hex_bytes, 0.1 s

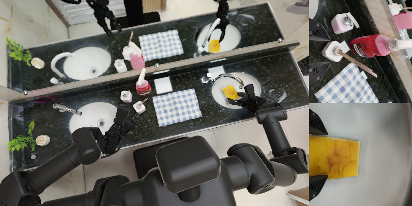R 557 1127 312, -25 85 47, 88 0 47, 77. L -116 853 142, 24 77 59, 92 0 -38, 44. Camera 1029, 0 97 23, 100 0 0

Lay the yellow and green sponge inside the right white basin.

8038057FA80080080061B80080080080080080098C
